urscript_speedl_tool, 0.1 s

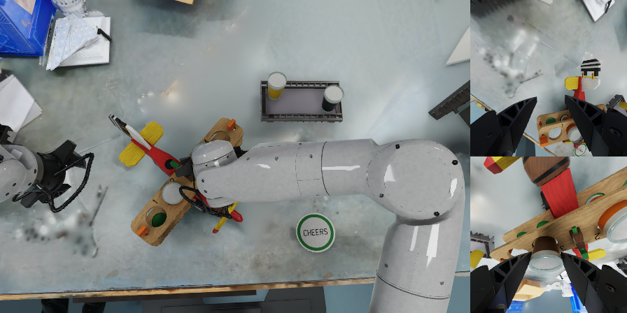R -77 856 319, -20 87 45, -93 -1 -38, 52. L -346 789 243, 10 96 24, 59 -26 77, 59. Camera 1026, 0 94 34, 100 0 0

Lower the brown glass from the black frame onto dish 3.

speedl(in_tool([0.006, -0.004, 0.007, 0.00, 0.00, 0.00]), a=5) # right
rq_move(225) # right
speedl(in_tool([0.000, 0.000, 0.000, 0.00, 0.00, 0.00]), a=5) # left
rq_move(86) # left
